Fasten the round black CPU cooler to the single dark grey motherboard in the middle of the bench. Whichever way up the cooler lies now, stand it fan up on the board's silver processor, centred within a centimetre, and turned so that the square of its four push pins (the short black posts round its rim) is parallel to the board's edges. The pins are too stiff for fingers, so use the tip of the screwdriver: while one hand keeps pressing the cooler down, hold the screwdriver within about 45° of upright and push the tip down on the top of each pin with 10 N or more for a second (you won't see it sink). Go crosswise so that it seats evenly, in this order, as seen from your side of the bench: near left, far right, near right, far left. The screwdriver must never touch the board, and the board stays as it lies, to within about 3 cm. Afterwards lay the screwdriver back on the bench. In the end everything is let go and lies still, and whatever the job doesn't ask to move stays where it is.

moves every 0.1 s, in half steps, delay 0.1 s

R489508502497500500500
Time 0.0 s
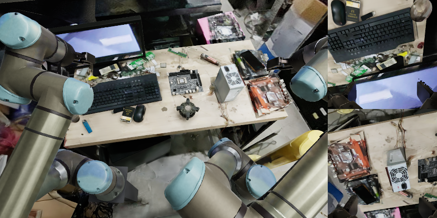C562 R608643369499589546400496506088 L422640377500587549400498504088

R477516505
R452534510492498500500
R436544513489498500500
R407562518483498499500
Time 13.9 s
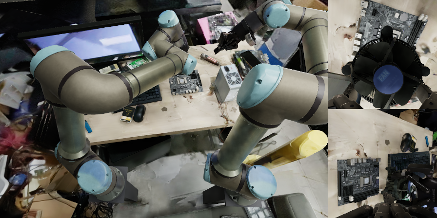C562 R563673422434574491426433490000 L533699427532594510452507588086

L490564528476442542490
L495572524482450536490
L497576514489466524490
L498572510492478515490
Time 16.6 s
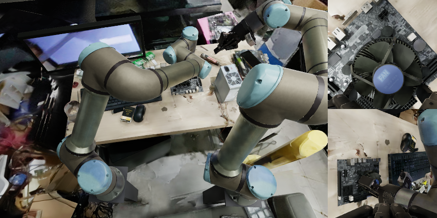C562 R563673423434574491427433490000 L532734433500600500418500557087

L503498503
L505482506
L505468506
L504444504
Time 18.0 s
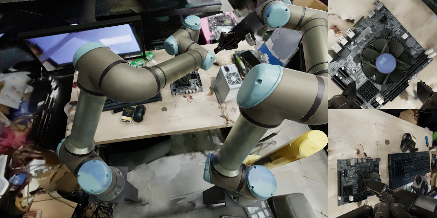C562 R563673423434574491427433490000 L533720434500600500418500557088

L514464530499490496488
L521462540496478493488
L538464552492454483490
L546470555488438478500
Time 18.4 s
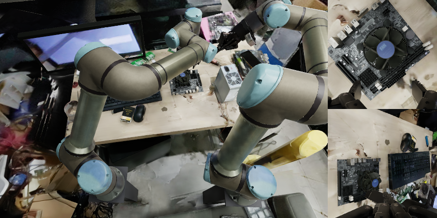C562 R563673423434574491427433490000 L537713441505600498412505547076

L555482556481418471500
L559490555474410469500
L562498555466406469500
L563498556461408470500
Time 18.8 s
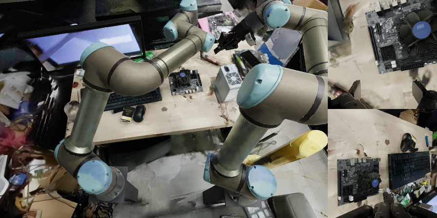C562 R563673423434574491427433490000 L547710451526596492404526492077

L562496557456410473500
L562496557453412473500
L562496557446416474500
L562498555441418475500
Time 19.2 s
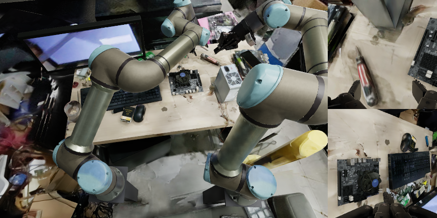C562 R563673423434574491427433490000 L559709461549586486430529435077

L556508552440428479500
L551522546443436482500
L537542534455454487500
L526554525468468492500
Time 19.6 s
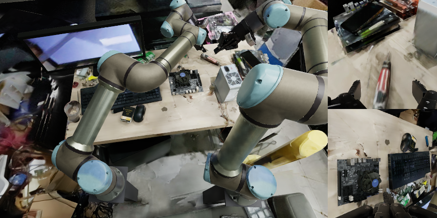C562 R563673423434574491427433490000 L568712469565573482467506406077

L512556513485486495500
L504548507493494498500
L499528501
L499516501
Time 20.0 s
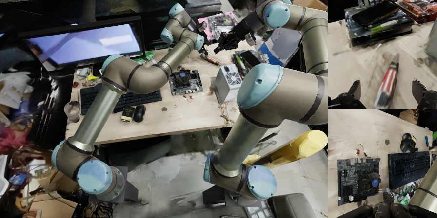C562 R563673423434574491427433490000 L570719471568571481473500404077

L499506501
L499504501
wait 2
L503510497
L507520496
L517540492
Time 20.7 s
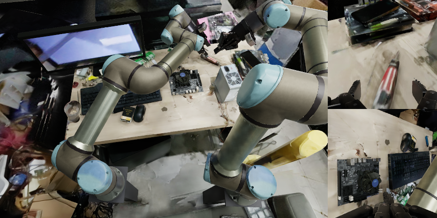C562 R563673423434574491427433490000 L570721471568571481473500404077

L527554488
L529562487
L524560488
L514552492
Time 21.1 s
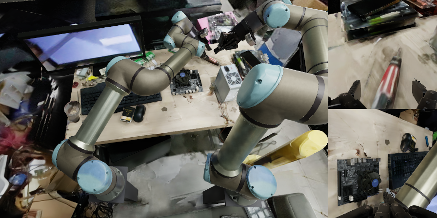C562 R563673423434574491427433490000 L575731469568571481473500404077

L507544496
L503530497
L503524497
L503512497500502500460
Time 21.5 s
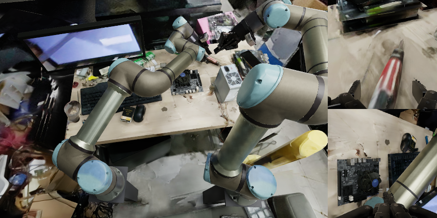C562 R563673423434574491427433490000 L575736469568571481473500404077

L501508499500502500460
L501502499500502500460
L501500499500500500460
L501500499500500500460
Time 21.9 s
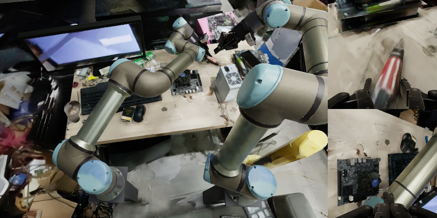C562 R563673423434574491427433490000 L576737469568571480472500404033

L501502499500500500468
L501502499500500500471
L501502499500500500472
L501500499500500500472
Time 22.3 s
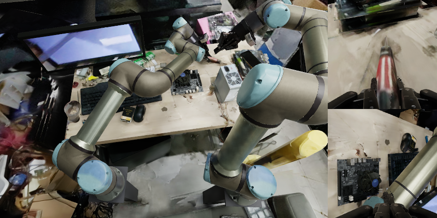C562 R563673423434574491427433490000 L576738469568571480472500404029

hold
L496490498
L492480497
L478456491504504499490
L468436489509506497490
L450418473527520494490
L438410459543530490490
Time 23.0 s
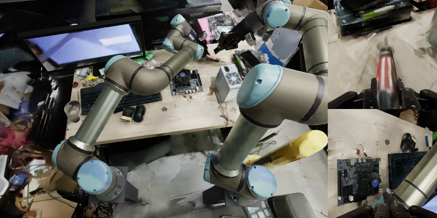C562 R563673423434574491427433490000 L570729466568571481468505405029

L420410438567548487490
L415410429580556486490
L410416417591564489490
L410416417594566492490
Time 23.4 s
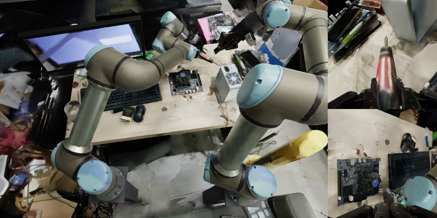C562 R563673423434574491427433490000 L555713454569572492442548434029

R494508500 L408418416594568495490
R489514502 L410420417593568498490
R473534503 L413428415595566502490
R462546506 L417438411595566505490
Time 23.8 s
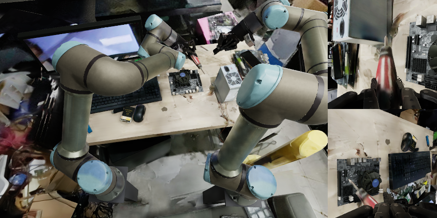C562 R561676423434574491426433490000 L539699438570572505428570500029

R445566505 L421452407593566509490
R436574508 L427462401593568512490
R430582507500498500500 L430470401594566516490
R432584509 L431472403594564516490
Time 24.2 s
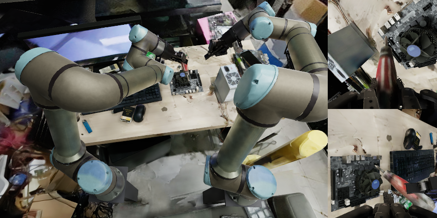C562 R550688424434574491426433489000 L525692421570570518439544565029

R432584509 L448482423583556519490
R432584509 L461492443573548517490
R432582509497498500500 L489514480549532515490
R433582507 L504528502532522508490
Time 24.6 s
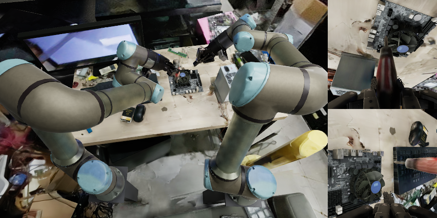C562 R538704426434574490426433489000 L517691410570566529462500592029

R443576506 L518540522514510503490
R452570504 L519542526506504500490
R472558502 L513532520
R482548501 L508524512
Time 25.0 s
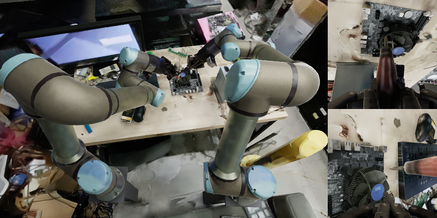C562 R529717427434574489426433489000 L520698413570566529465495594029

R494534500 L501508504
R494526500 L500504503
R497516497
R499510499
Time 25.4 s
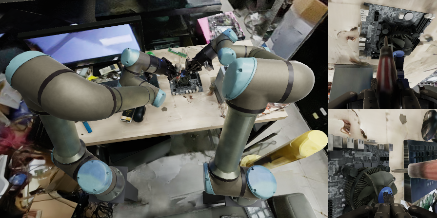C562 R529722428434574489426433489000 L520700414570566529465495594029

R499504499
R499504499
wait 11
R500504497 L499502499
R500504497 L499506496501502501490
R500504497 L497512494
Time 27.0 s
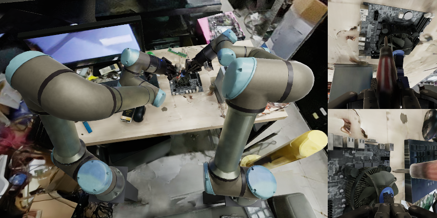C562 R528722428434574490426433489000 L520700414570565530466494594029

R500506497 L496520493500504503490
R500504497 L496524496
R500504497 L496524496
R500506497 L496520498
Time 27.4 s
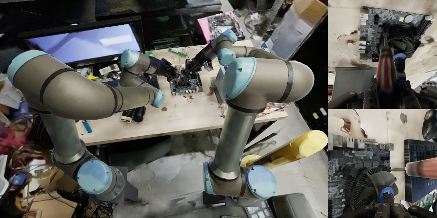C562 R528722428434574490427433489000 L519703414570566529467494594029

R500506497 L497516497
R500504497 L497514497
R500504497 L496514496
R500504497 L496514496
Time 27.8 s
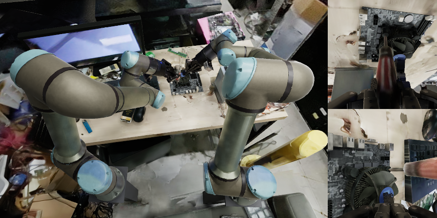C562 R528722428434574490427433489000 L519703414570565529468493594029

R500504497 L496514496
R500504497 L496514496
R500504497 L496514496
R500504497 L496514496
R500504497 L496514496
R500504497 L496514496
R500504497 L496514496
R500504497 L496514496
R500504497 L496514496
R500504497 L496514496
R500504497 L495500494
R500504497 L495488494
R500504497 L492460494
R500504497 L490434498500500497490
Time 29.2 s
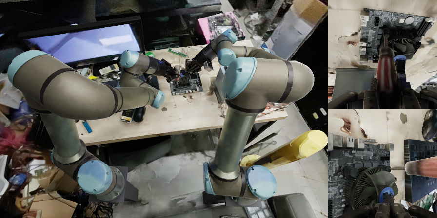C562 R528722428434574490427433489000 L519701413569566528467494594029

R500504497 L479432525496500496490
R500504497 L471446548492500494490
R500504497 L474472590485500495490
R500504497 L482490610480502494490
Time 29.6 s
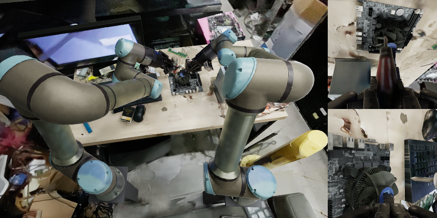C562 R528722428434574490427433489000 L515690421572565525467499595029

R500504497 L512502622476502492490
R500504497 L537504613475502491490
R500504497 L573510585473502492490
R500504497 L591514563473502492490
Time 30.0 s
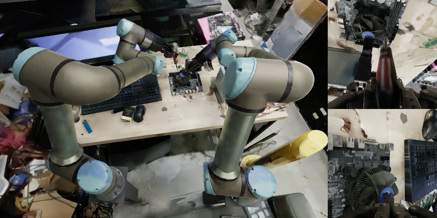C562 R528722428434574490427433489000 L520691442575564514469515594029

R500504497 L584530526478500494490
R500504497 L565542505483500494490
R500504497 L529548490492500497490
R500504497 L512546489
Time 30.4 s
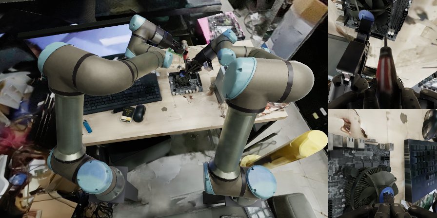C562 R528722428434574490427433489000 L532697445578562507470527592029

R500504497 L497538491
R500504497 L499534496
R500504497 L500526497
R500504497 L500524497
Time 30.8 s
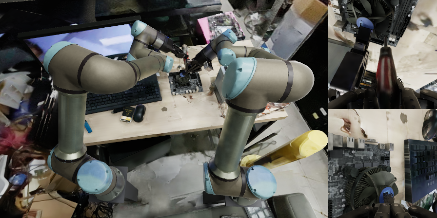C562 R528722428434574490427433489000 L532703444578562507470527592029

R500504497 L500520497
R500506497 L500516497
R500506497 L499516496
R500504497 L499514496
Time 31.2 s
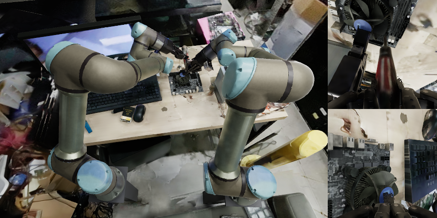C562 R528722428434574490427433489000 L532703444578562508471526592029

R500504497 L499514496
R500504497 L499514496
R500506497 L499514496
R500504497 L499514496
R500504497 L499514496
R500504497 L499514496
R500506497 L499514496
R500504497 L499514496
R500504497 L499514496
R500504497 L499514496
R500506497 L499514496
R500504497 L500500497
R500504497 L503486500
R500504497 L498456504498500504490
R500504497 L495428510
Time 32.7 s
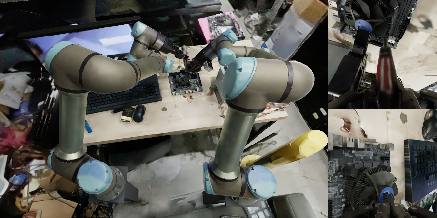C562 R528722428434574490427433489000 L532702445578563507470527591029

R500504497 L462428500513500505490
R500506497 L431448490518498505490
R500506497 L407474453525498509490
R500504497 L407486426525498509490
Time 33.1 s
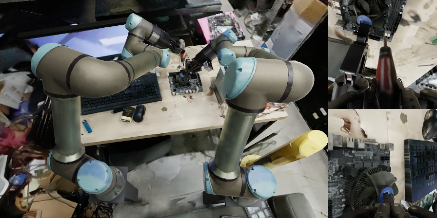C562 R528722428434574490427433489000 L524692444576564512469519593029

R500504497 L436496390528500510490
R500504497 L466496376527498508490
R500504497 L522498371527498508490
R500506497 L551500379525498509490
